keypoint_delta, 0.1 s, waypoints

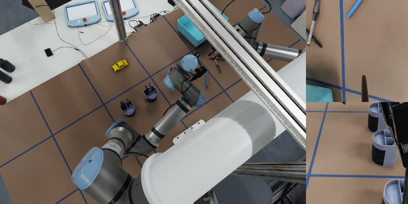R 359 1056 626, -59 71 -39, -55 0 84, 32. L 225 1068 606, 17 84 52, -76 45 -47, 8. Camera 1361, 0 95 30, 100 0 0

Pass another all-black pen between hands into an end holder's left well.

R501500500502499496497499504 L443509547446519443437540438
